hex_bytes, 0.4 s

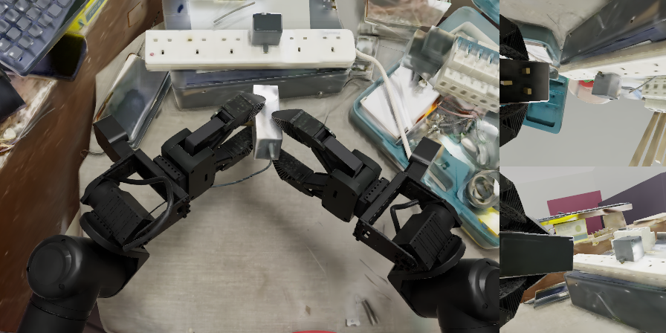R 78 746 300, -75 21 63, 3 96 -29, 69. L 72 762 333, 73 21 65, 2 -96 29, 50. Camera 933, 7 95 31, 100 -7 0

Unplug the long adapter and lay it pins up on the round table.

8A77DD63F62788C5A442A86D755731A207D5BBAEBC
